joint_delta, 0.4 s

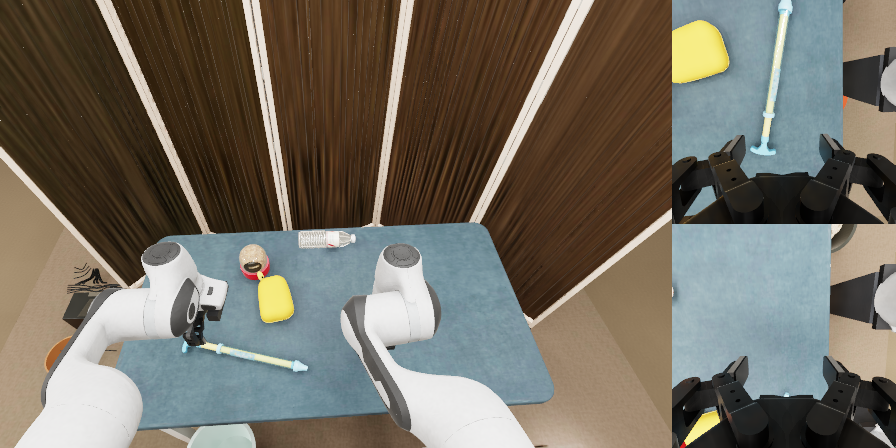R joints 5 -39 6 -155 4 115 54, 322 -183 285, -3 -1 -100, -100 1 3, 75. L joints 2 -35 3 -154 3 119 50, 344 284 276, -2 2 -100, -100 5 2, 75. Camera -42 -45 1160, 63 -2 -77, -2 -100 0

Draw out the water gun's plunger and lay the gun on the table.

R534543565503540546586495 L514556535502515556552495
